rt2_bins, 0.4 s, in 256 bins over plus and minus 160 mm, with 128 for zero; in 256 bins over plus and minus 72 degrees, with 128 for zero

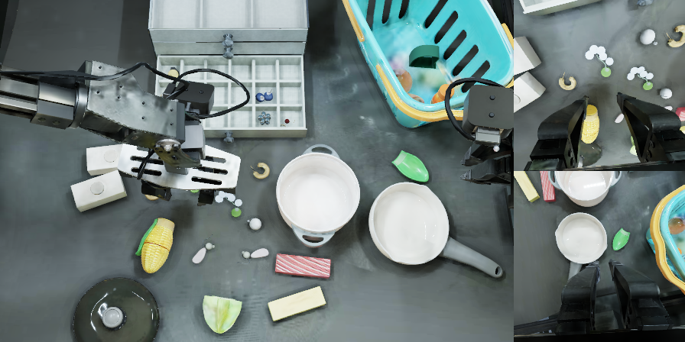R 23 -274 145, 7 45 -89, 99 -16 0, 11. L 22 93 40, 1 1 -100, -15 -99 -1, 37. Camera -254 -2 850, 36 -1 -93, 0 -100 1

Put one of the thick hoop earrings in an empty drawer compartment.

0 128 128 129 128 128 128 213 131 141 127 128 128 130 107
